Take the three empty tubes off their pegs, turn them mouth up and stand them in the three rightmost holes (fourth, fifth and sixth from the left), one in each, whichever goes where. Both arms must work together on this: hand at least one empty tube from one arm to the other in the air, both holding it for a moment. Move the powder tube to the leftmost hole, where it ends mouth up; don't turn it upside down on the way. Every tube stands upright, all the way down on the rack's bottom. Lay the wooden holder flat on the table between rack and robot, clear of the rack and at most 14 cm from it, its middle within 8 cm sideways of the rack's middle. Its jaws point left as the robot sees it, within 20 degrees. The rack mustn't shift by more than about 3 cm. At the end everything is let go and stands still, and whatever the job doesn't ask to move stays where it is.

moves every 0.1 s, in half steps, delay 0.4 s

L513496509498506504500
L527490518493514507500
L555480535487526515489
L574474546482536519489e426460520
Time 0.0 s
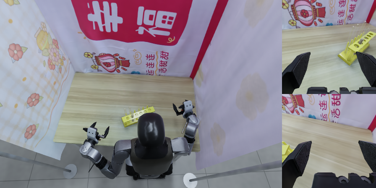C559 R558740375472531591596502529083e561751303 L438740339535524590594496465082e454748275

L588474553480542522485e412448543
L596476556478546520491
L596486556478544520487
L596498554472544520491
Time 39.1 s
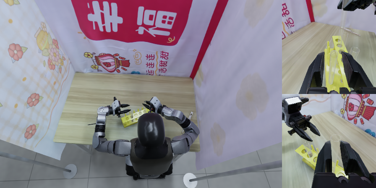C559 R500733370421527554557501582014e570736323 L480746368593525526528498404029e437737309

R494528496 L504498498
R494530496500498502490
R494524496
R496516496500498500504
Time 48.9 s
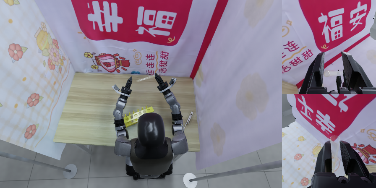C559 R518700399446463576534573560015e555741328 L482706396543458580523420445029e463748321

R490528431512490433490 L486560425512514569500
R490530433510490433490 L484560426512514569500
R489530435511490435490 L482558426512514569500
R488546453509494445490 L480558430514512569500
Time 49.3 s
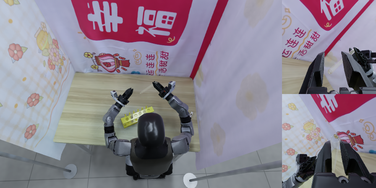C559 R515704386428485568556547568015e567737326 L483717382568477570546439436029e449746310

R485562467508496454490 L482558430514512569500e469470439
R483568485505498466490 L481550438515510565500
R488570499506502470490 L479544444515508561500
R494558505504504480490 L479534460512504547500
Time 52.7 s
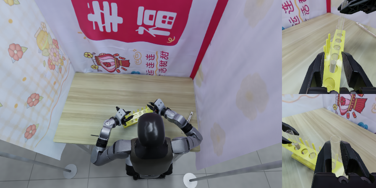C559 R508742372426527561564501577015e574739315 L483749359576535555559497419029e437739290

R493510493 L502498498500500500478
R493510493 L500500500500500500489
R493510493 L500502500500500500494
R493510493 L500502500500500500494
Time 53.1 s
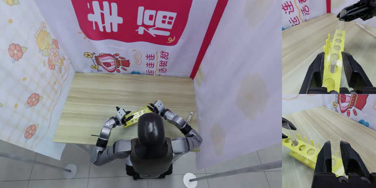C559 R508746373426527561564501577015e573740313 L483749359576534555559498419024e437739290

R493510493 L500502500500500500494
R493506493
R493504493
R493504493
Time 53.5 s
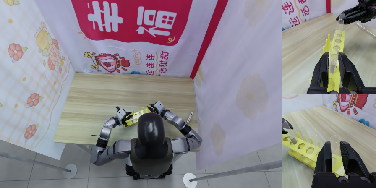C559 R508748373426527561564501577015e573741312 L483749359576534555559498419015e437739290

R495504494
R495502494
R494502496
R494502496
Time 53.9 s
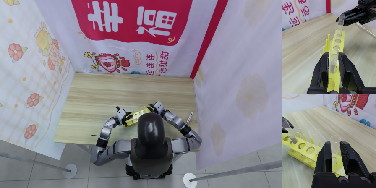C559 R507748372425526561563501577015e573741312 L483749359576534555559498419015e437739290

R496502496
R498502496
hold
hold
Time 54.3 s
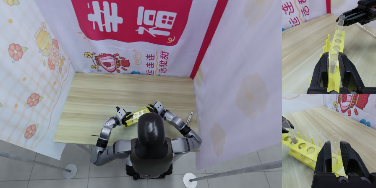C559 R507748372425526561563501577015e573742311 L483749359576534555559498419015e437739290

hold
R500502498500500500514 L500486500
R500502498500500500510 L500470500
R506484495500500500507 L500450500
R514456495 L502436500
R531438487502506502500 L502432498
R542430483500510502500 L502434498
R572466484494530501500 L502432498
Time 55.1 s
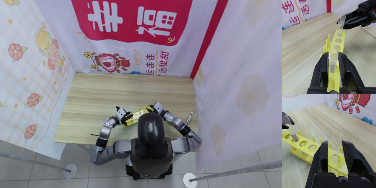C559 R507750371425528560563501578023e573741311 L483747359576536555559497420015e436738291

R593506490488548499500 L502434498
R609532495484560499505 L497438494
R610530501486562497505 L493440491
R612534499486562497506 L473462486502500494490
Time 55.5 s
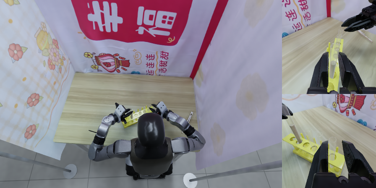C559 R513742368428529563566501575023e577738308 L483736360576535555559498419015e434735296

R614534499486564497500 L459480481505500492490
R614536499486564497500 L453492484507498493490
R614538499484564497500 L459488491510498497490
R617544498484564497505e494498471 L474486498510498499490
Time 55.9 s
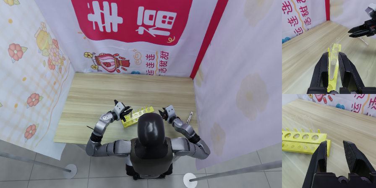C559 R533751366457541581590507544029e579737294 L482726358577535554558498418015e432731299

R619550494482564497505e494500479 L486488501508498499490
R621552492480564496505 L496490504
R621552490480566496500 L498494502
R615548490480562496500 L498494502
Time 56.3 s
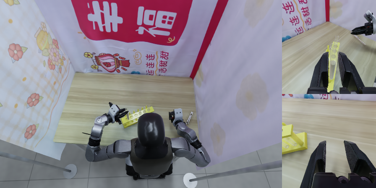C559 R552758364490551586599507507032e578738286 L476726355578532554558496419015e432732294

R605544489482558497500 L498494502
R583534489486544497500 L498496502e494490496
R563528489488534497500 L498496502e494490496
R539514493494520498500
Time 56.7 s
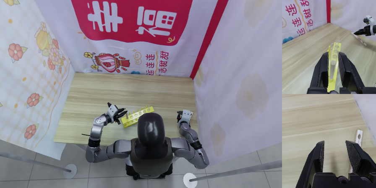C559 R569767363518559579597504475036e576739285 L475726355578530555559497419015e432732293

R522504498498510500500
R512500497
R510498499
R510498499
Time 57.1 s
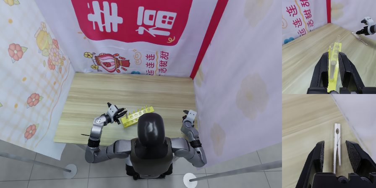C559 R581772361536565567588499453037e575741287 L475725355577530556559499419015e432731292

R508498499
R506498499
R506498499
hold
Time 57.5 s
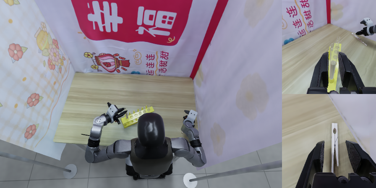C559 R582773361537565566587499451037e575742287 L475725355578530556559499419015e432731292

hold
hold
hold
R502514504500502500500 L500512500
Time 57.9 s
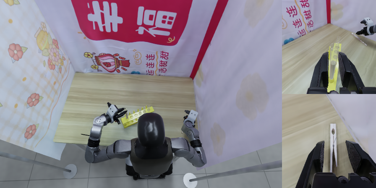C559 R583773361538565565587499450037e575741287 L475725355578530556559498419015e431731292

R503530510 L500522502
R503544514500504500500 L500532504
R505548514 L500534502
R503544510 L500542500
R503536508 L500546500
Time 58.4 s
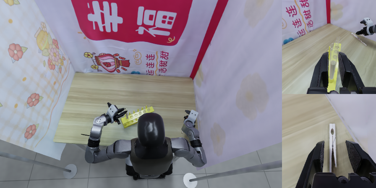C559 R584775362538566565586500449037e574742287 L475727355578530556559498419015e432732291

R498522506 L500552502
R496510506 L502552500
R494502503 L502538500
R494500503 L504532498
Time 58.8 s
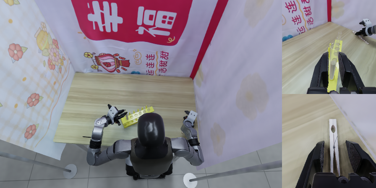C559 R585782363540566564585499448037e572744289 L475733355577529556559497420015e434735288

R494500503 L504528498
R494500503 L504530498
R494502501 L504524498
R496502502 L504518498
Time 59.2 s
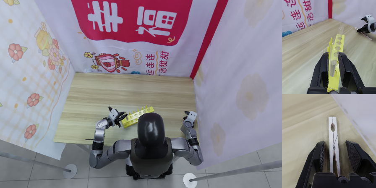C559 R585783363540566564585499447037e572744289 L475740356577530557560498420015e436737286

R496500502500498500464 L504514498
R498502500500500500463 L504512498
R500502498500500500477 L504512498
R502502498500500500487 L504512496
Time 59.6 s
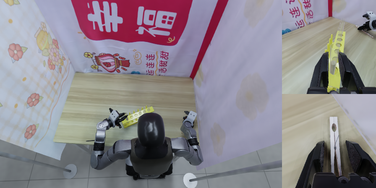C559 R585783364540565564585499448037e572745290 L474745356577530557560498420015e438739285

R500502498500500500488 L504512496
R500502498500500500488 L504510496
L504506498
L504502498
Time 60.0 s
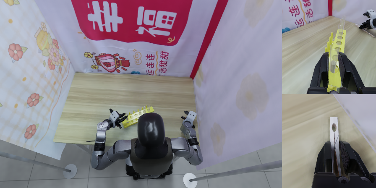C559 R584783364539565565586500448014e572745290 L474747356577530557560498420015e439739285

L504502498
L504500498
L504500498
L504498498
